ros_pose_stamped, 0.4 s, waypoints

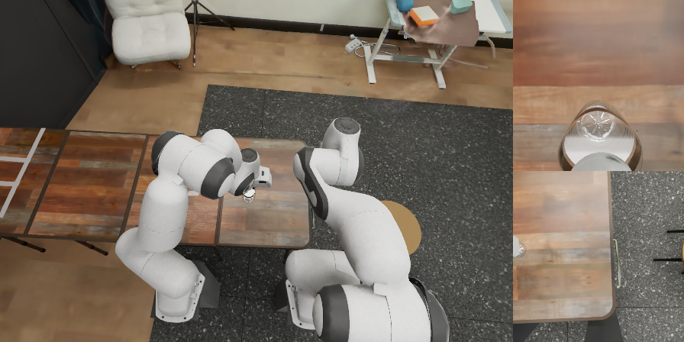R 326 -253 446, -2 2 -100, -4 -100 -2, 78. L 402 9 149, 0 0 -100, -1 -100 0, 33. Camera -142 -31 1355, 46 1 -89, 4 -100 2
right_pose: {position: {x: 0.3262, y: -0.2535, z: 0.4463}, orientation: {x: -1.000, y: 0.020, z: 0.010, w: 0.010}}
right_gripper: {position: 0.0780}
left_pose: {position: {x: 0.4021, y: 0.0088, z: 0.1491}, orientation: {x: -1.000, y: 0.004, z: 0.000, w: 0.001}}
left_gripper: {position: 0.0327}

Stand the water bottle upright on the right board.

left_pose: {position: {x: 0.4027, y: 0.0087, z: 0.1473}, orientation: {x: -1.000, y: 0.000, z: -0.001, w: 0.000}}
left_gripper: {position: 0.0524}
